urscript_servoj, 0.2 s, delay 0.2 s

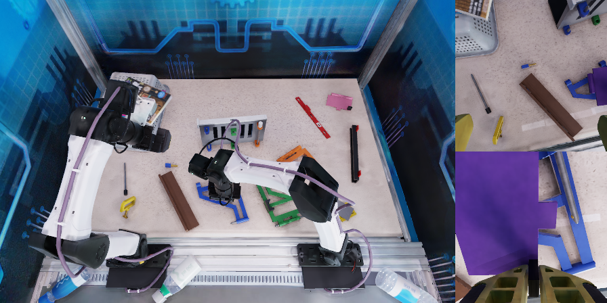R joints 63 116 89 -65 2 68, 176 26 76, 1 -4 -100, -10 -99 3, 6. L joints -12 75 96 -84 1 1, 263 241 316, 42 -11 -90, -24 -97 1, 93. Camera -151 12 970, 49 1 -87, 0 -100 -1
servoj([1.0925, 2.0192, 1.5524, -1.1294, 0.0372, 1.1946]) # right
rq_move(238) # right
servoj([-0.2122, 1.3172, 1.6704, -1.4668, 0.0154, 0.0096]) # left
rq_move(0) # left

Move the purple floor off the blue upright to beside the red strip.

servoj([0.7557, 2.0143, 1.6785, -1.5258, 0.1490, 1.0230]) # right
rq_move(255) # right
